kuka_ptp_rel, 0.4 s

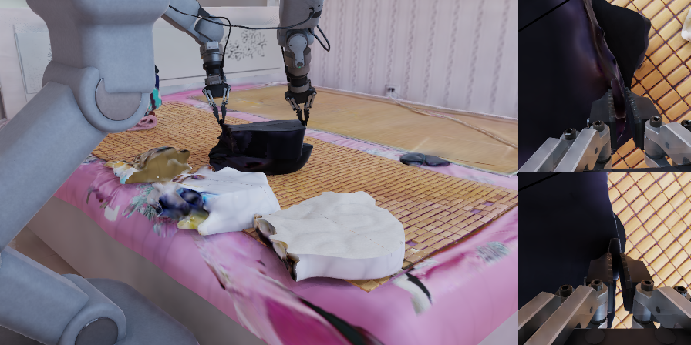R joints 29 82 -101 64 108 -33 8, 640 33 146, 35 16 -92, 74 -65 17, 10. L joints -28 -47 97 -68 -23 -27 53, 490 253 135, -11 -33 -94, -81 58 -11, 10. Camera -481 -1021 497, 63 71 -32, 75 -66 0

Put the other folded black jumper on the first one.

R: PTP_REL {A1 -0.65, A2 0.39, A3 -0.10, A4 -1.01, A5 -0.35, A6 0.21, A7 -0.45}
R: GRIP(0.0)
L: PTP_REL {A1 2.00, A2 -0.12, A3 -2.52, A4 1.36, A5 0.93, A6 -0.19, A7 1.28}
L: GRIP(0.0)
